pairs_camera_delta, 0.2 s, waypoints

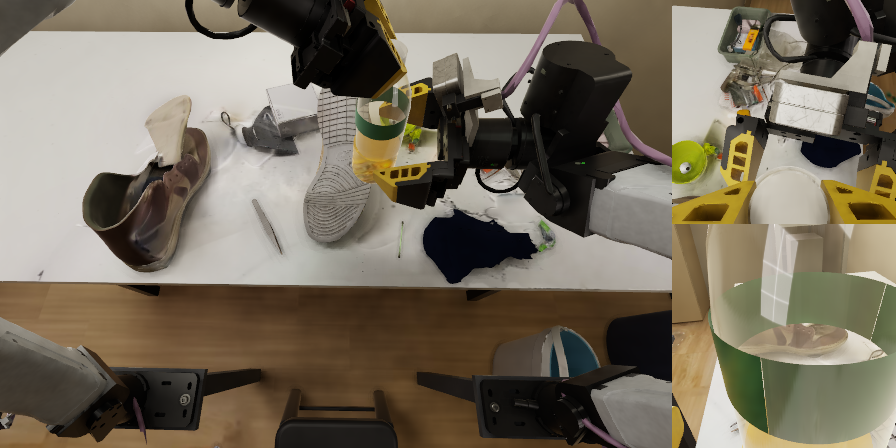R 61 -100 390, -98 -6 17, 13 -90 41, 94. L 49 -151 295, 80 15 58, 12 90 -41, 28. Camera 542, -1 -39 -92

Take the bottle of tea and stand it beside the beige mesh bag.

R: position x=-8 y=-9 z=+2 rotation rx=+0.3 ry=-0.3 rz=+1.0 grip=+1 | L: position x=-1 y=+1 z=-8 rotation rx=+0.5 ry=+0.5 rz=+0.0 grip=-10
